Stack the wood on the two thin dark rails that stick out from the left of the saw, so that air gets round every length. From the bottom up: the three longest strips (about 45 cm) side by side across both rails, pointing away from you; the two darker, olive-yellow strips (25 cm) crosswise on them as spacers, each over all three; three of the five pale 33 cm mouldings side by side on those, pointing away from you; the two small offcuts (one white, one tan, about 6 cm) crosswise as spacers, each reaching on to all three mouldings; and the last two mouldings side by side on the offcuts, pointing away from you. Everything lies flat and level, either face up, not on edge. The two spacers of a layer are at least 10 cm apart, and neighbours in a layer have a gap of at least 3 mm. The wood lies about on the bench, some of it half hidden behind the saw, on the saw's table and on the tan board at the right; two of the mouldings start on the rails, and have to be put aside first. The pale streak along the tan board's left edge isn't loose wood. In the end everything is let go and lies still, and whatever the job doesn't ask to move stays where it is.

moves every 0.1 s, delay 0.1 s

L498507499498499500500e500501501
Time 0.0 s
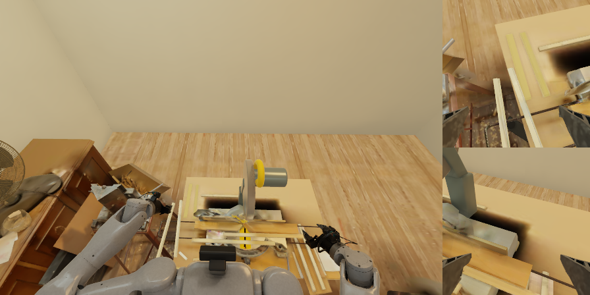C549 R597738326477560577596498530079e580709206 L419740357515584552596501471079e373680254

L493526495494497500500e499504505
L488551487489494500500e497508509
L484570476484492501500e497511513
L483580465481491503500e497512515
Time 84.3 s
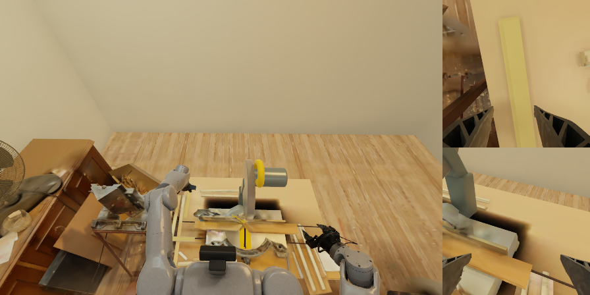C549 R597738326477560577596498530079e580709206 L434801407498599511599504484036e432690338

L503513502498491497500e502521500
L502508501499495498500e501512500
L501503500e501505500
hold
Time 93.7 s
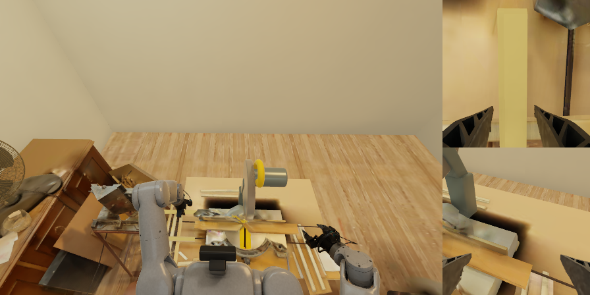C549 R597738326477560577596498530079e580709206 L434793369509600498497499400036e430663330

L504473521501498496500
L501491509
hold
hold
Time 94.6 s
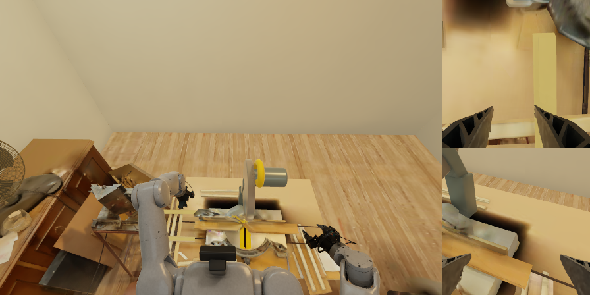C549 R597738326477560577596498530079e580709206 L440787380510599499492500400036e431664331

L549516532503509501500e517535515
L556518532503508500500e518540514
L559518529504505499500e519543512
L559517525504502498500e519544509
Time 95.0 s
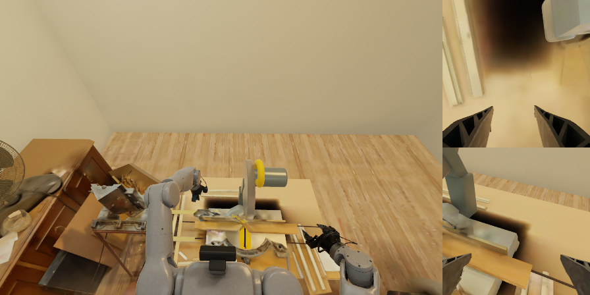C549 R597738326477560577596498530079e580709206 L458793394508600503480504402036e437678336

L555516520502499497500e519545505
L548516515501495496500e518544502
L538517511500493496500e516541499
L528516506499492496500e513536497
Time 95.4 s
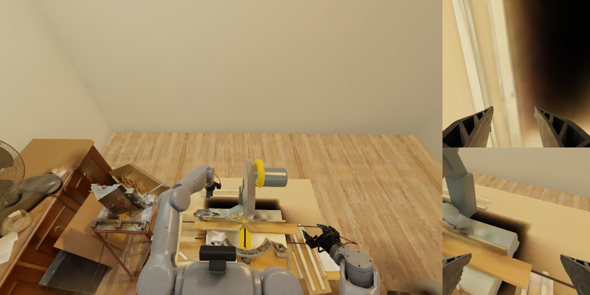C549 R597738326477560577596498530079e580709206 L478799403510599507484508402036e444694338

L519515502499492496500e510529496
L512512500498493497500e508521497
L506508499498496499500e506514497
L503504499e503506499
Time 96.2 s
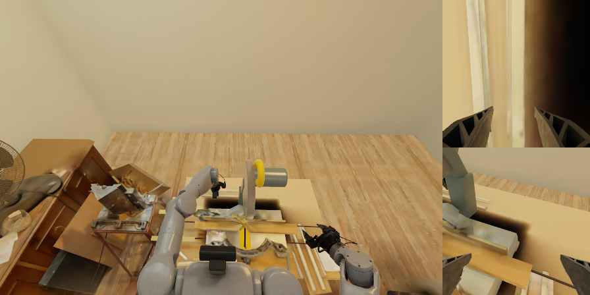C549 R597738326477560577596498530079e580709206 L485804405514599506495507400036e449706337

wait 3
L500502500
L500503500
L500504500
L500504500
L500504500
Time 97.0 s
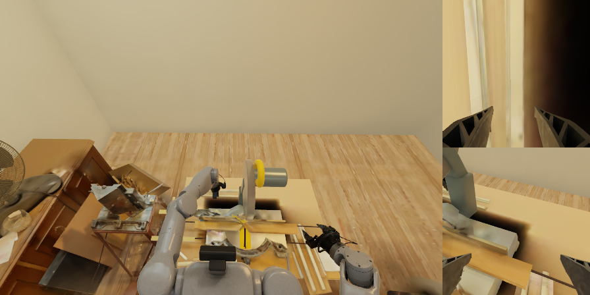C549 R597738326477560577596498530079e580709206 L485805405514599506495507400036e450708337

L499504500
L499504500
L499505500
L500505500
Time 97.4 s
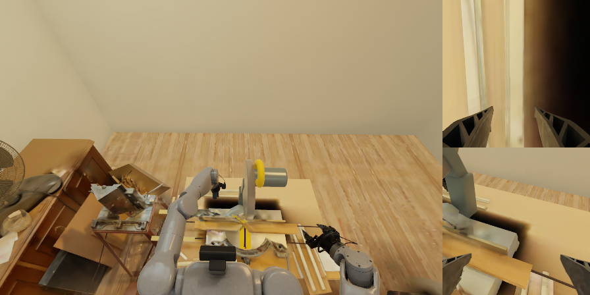C549 R597738326477560577596498530079e580709206 L485807405514599506495507400036e450709337

L500504500
L499504500
L499504500
L499504500
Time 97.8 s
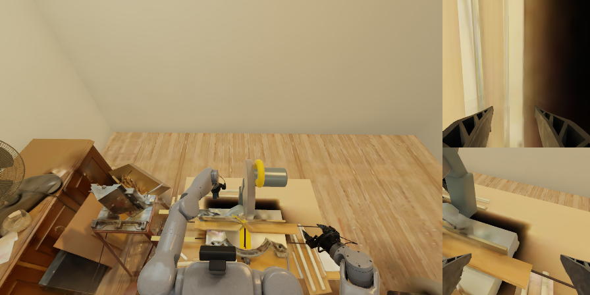C549 R597738326477560577596498530079e580709206 L485808405514599506495507400036e452711336

L499504500
L499505501
L499505501
L500505500e502504499
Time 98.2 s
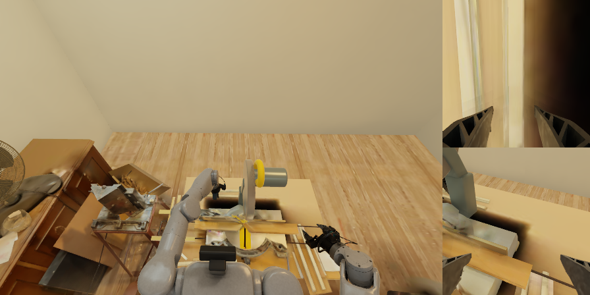C549 R597738326477560577596498530079e580709206 L485810405514599506495507400036e453713335

L499504500e500502499
L500502500e499500500
hold
Le497497502
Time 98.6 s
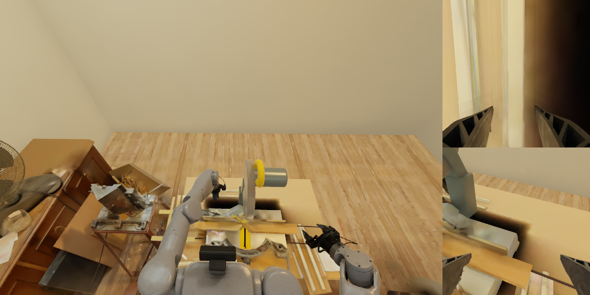C549 R597738326477560577596498530079e580709206 L485811405514599506495507400036e455715334

Le496497502
Le496497502
L499500500500499500464e496497502
L499500500500499500464e496497502
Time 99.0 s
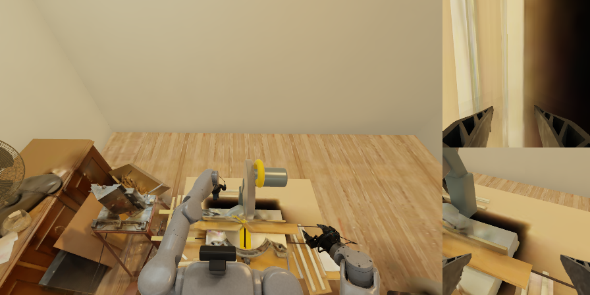C549 R597738326477560577596498530079e580709206 L485811405514599506495507400029e455715334

L499500501501499500478
L499500501501500500482
L499500500500500500482
L499500500500500500482
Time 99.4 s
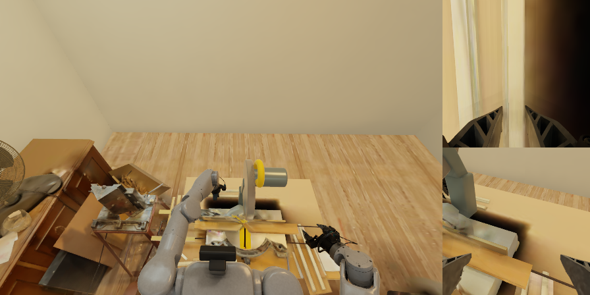C549 R597738326477560577596498530079e580709206 L485811405514599507496507400019e453714335

L496489502500499500490
L494479503500497500490
L485472503499491501490
L478473499499486502490
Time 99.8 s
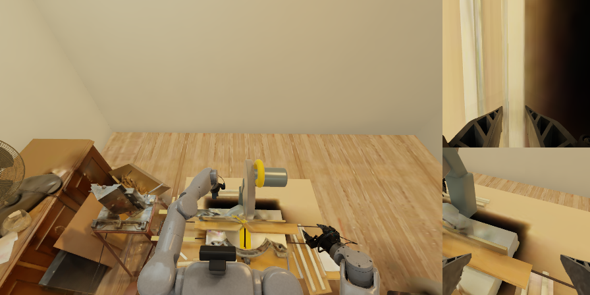C549 R597738326477560577596498530079e580709206 L483807405513599506500506400019e448708337

L474476497499484502490
L475478494499484502490
L475478493499484502490
L475477491499484502490
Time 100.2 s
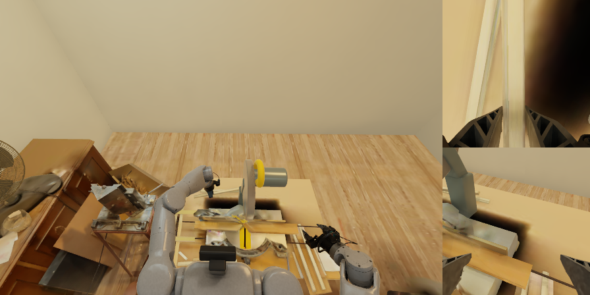C549 R597738326477560577596498530079e580709206 L473798402508599506523504403019e436697338

L472475491500484503490
L471474489500484503490
L469471486500485503490
L467469483501486504490e468469487
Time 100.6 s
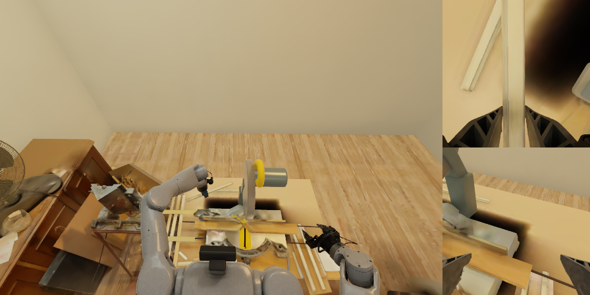C549 R597738326477560577596498530079e580709206 L461789397501600506545505411019e423688335

L468467479501491504490e470464484
L466467477501496505490
L479480487501498502490
L493492496
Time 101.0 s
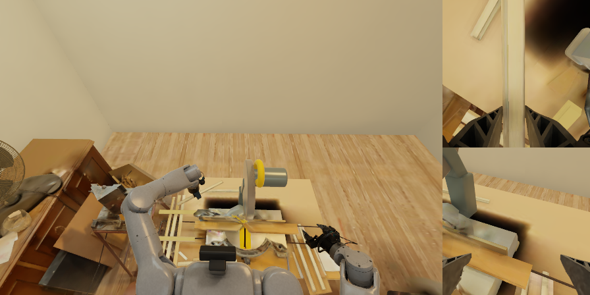C549 R597738326477560577596498530079e580709206 L449778388495600507555508417019e412678330

L499499500
hold
L498499500e498498499
L492501497502499500490e495494496
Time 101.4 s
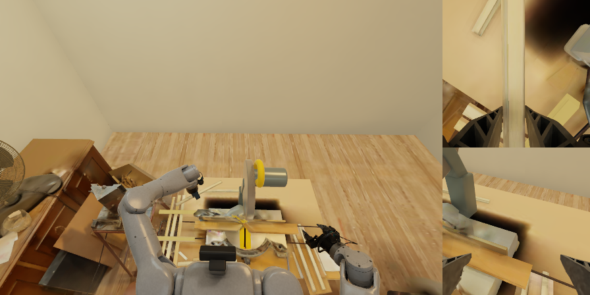C549 R597738326477560577596498530079e580709206 L449777387495600507555508417019e410676328

L484502494503498499490e490488491
L475503488504496499490e485483486
L469504483504493498490e482479482
L465506476504490497490e480478478
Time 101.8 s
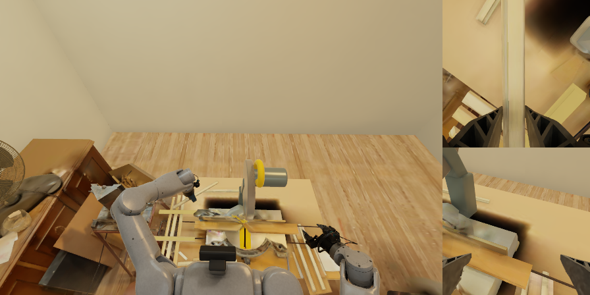C549 R597738326477560577596498530079e580709206 L442778384497599511559510420019e406671324

L460507471505485496490e477478474
L459508463504480495490e476479470
L459509456503476496490e476482468
L462509451502472496490e477486467
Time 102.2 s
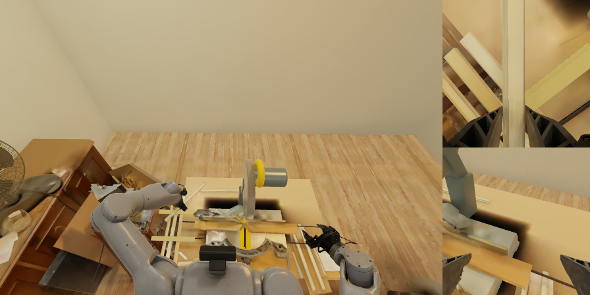C549 R597738326477560577596498530079e580709206 L428782370500598518578511438019e398663313

L467509447501470496490e478489467
L473509445500471497490e480493469
L480508446498473498490e483496472
L486507450497477499490e486498477
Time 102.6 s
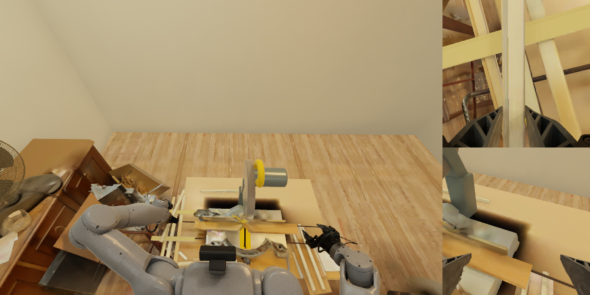C549 R597738326477560577596498530079e580709206 L416786349497598518597508476019e390659301

L492504461497483500490e490499483
L497502475498490500490e494500489
L500500491499496500490e497500495
hold
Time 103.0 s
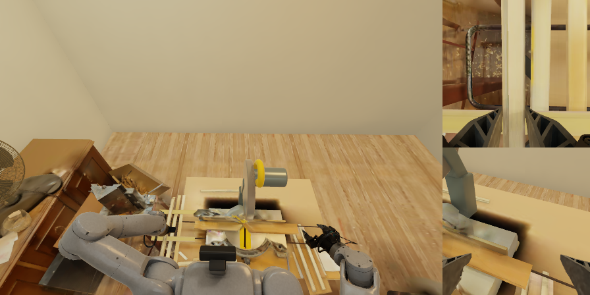C549 R597738326477560577596498530079e580709206 L413788335493599514600507497019e387659295

hold
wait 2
L500501501
L500503502
L500504502
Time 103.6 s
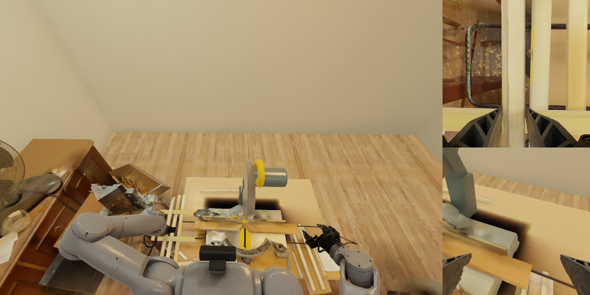C549 R597738326477560577596498530079e580709206 L413788335493599514600507498019e387659295

L500503503
L500502502
L500502502
L500503502
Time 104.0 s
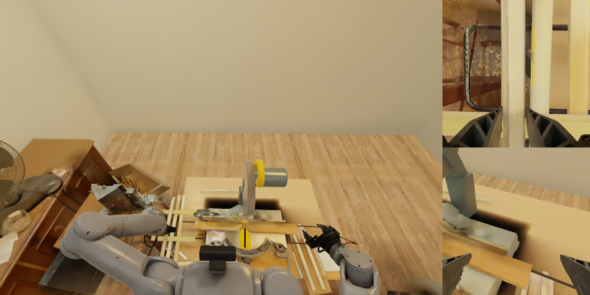C549 R597738326477560577596498530079e580709206 L413789336493599513600507498019e386660296

L500503503
L500504503
L500503502
L500503501
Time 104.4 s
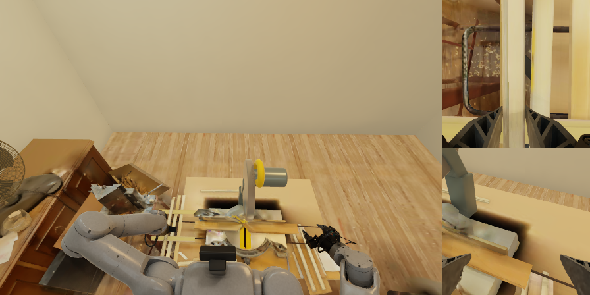C549 R597738326477560577596498530079e580709206 L413791337493599513600507498019e386661297

L500503501
L500504501
L500504501
L500502501
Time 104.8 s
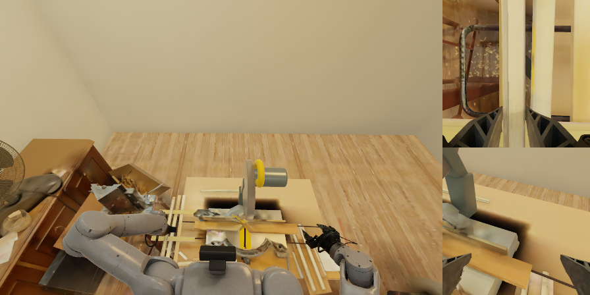C549 R597738326477560577596498530079e580709206 L413792337493599513600507498019e386662298

hold
hold
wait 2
L500500501501501500514
L500500501501501500512
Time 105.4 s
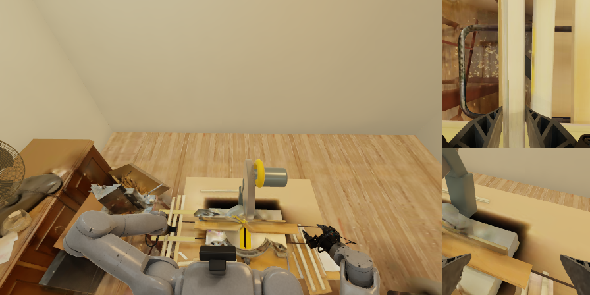C549 R597738326477560577596498530079e580709206 L413792337493599514600507497019e386663298

L500501499500500499509
hold
hold
hold
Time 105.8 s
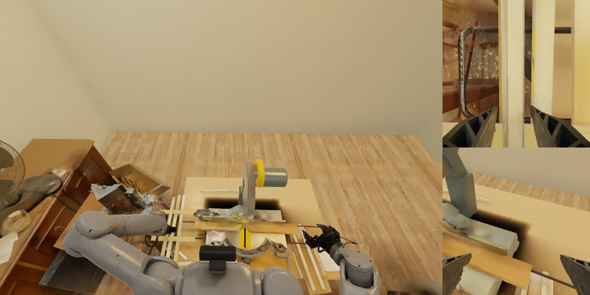C549 R597738326477560577596498530079e580709206 L413792337494599514600507497029e386662298

L502489498499500500500
L504478497498501501500
L518470491495505503500
L529469483491508504500
L537469481489511504500
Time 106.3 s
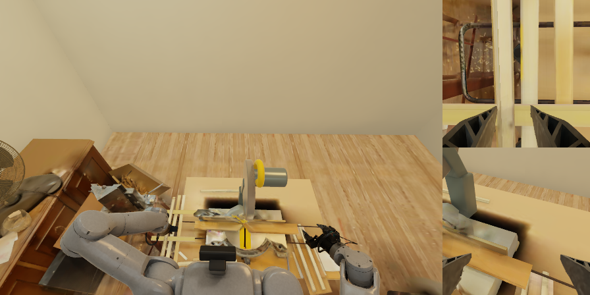C549 R597738326477560577596498530079e580709206 L418784334492599508599508493029e389656297

L536470481490511505500
L522482489495507503500
L507495497499504501500
hold
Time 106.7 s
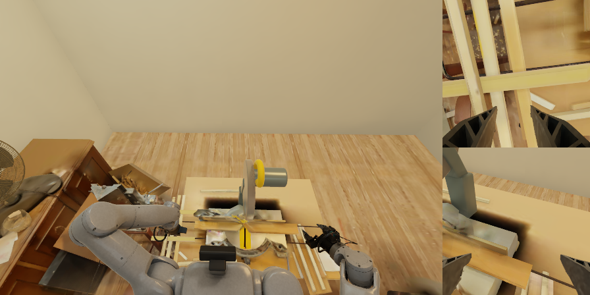C549 R597738326477560577596498530079e580709206 L429775329489599498598511481029e398649300

hold
L501501498499502501500e502501503
L501506495498507502500e504503509
L502512492496515504500e507508517
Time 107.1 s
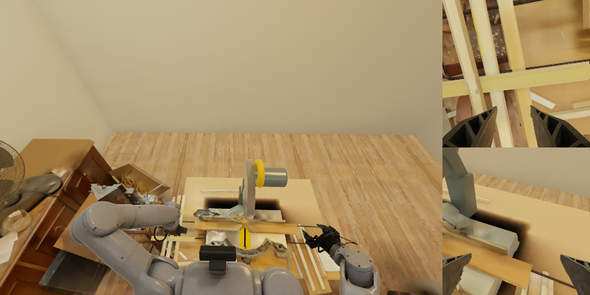C549 R597738326477560577596498530079e580709206 L429775328488599498597512478029e398650302

L506518487494521505500e510514526
L510523485493526505500e513520532
L516527482492531504500e515526535
L522530480492534502500e516533537
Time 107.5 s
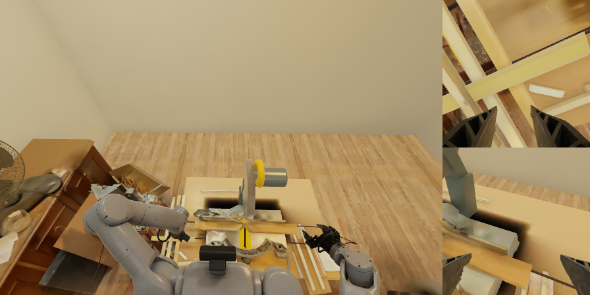C549 R597738326477560577596498530079e580709206 L432783325480598496584515447029e402656312

L530532477493535499500e517539536
L537532474493535497500e518545533
L544530470494534494500e518549529
L549528468495531492500e517550524
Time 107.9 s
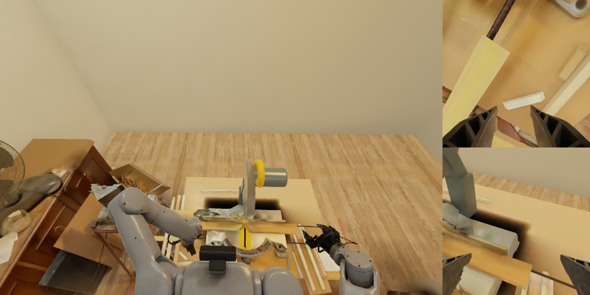C549 R597738326477560577596498530079e580709206 L445795318480598499547509412029e408671325

L550523466495527490500e515549518
L549517468496523489500e513545512
L542512472497517490500e511538508
L533507477498512492500e509530505
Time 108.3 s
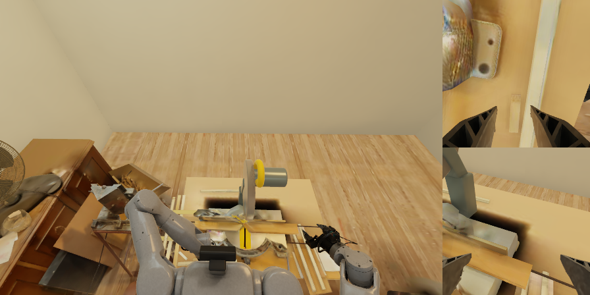C549 R597738326477560577596498530079e580709206 L465803307494600501512501401029e413689332

L520504486499507495500e506519502
L509501493500503498500e503508501
L502500497
hold
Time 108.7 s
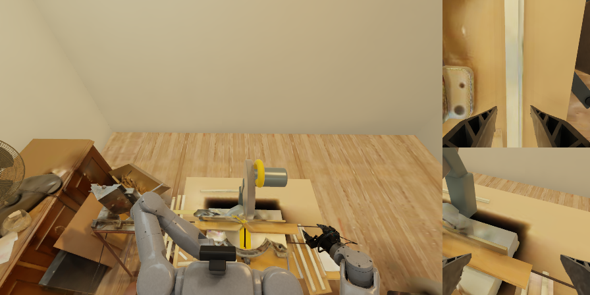C549 R597738326477560577596498530079e580709206 L472805303500600501503501400029e415696333

hold
hold
L500502499500500500507
L500503500500500500507
L500504500e513490505
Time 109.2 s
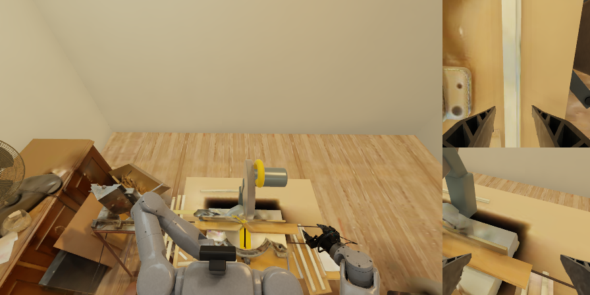C549 R597738326477560577596498530079e580709206 L472805303500600500503500400034e416696333

L500505500e517488506
L498504502
L499504502
L499504501
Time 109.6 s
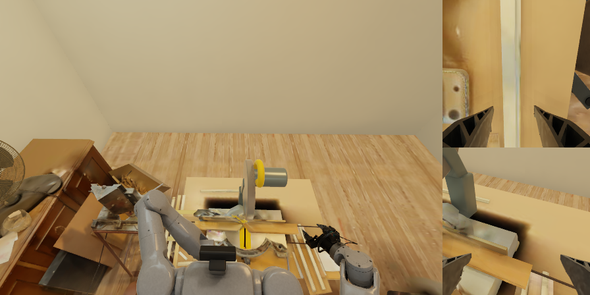C549 R597738326477560577596498530079e580709206 L472806303500600500503500400036e420694335

L500505500e510495503
L500505500e511494503
L499504502
L499504502
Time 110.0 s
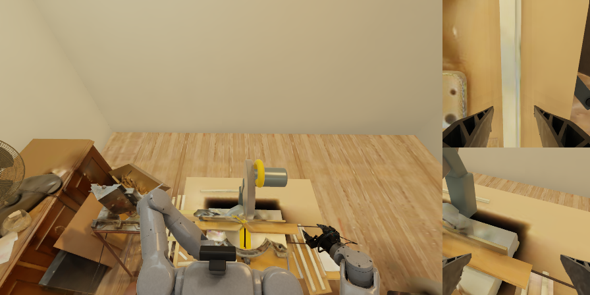C549 R597738326477560577596498530079e580709206 L472808303500600500503500400036e422693336

L499504501
L499505500
L500505500
L500505500e506499501
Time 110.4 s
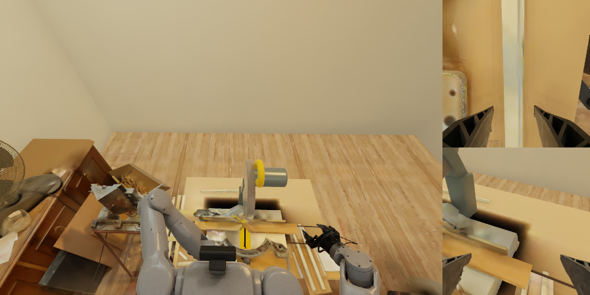C549 R597738326477560577596498530079e580709206 L472810303500600501503501400036e423694336

L500504500e506499501
L499504501
L499504501
L500503500
